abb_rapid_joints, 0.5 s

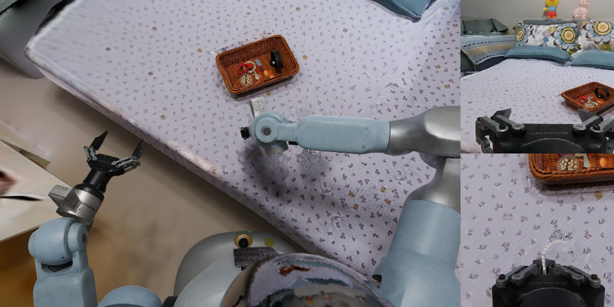R joints 27 58 -76 105 137 -18 62, 503 -40 64, 39 9 -92, 23 -97 0, 6. L joints 94 -61 -71 -135 -42 34 23, 419 318 264, 92 -29 -26, -29 -96 3, 104. Camera 123 46 926, 33 -2 -94, -5 -100 0
T_ROB_R: MoveAbsJ [27.4,57.6,-76.1,105.3,137.1,-17.8,62.4], vmax, fine, tool0;
T_ROB_R: g_MoveTo 6.1;
T_ROB_L: MoveAbsJ [94.5,-61.3,-70.7,-134.5,-42.3,33.9,23.1], vmax, fine, tool0;
T_ROB_L: g_MoveTo 103.6;

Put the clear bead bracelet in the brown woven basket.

T_ROB_R: MoveAbsJ [29.4,60.7,-73.1,93.5,137.8,-26.1,58.3], vmax, fine, tool0;
T_ROB_R: g_MoveTo 0.0;
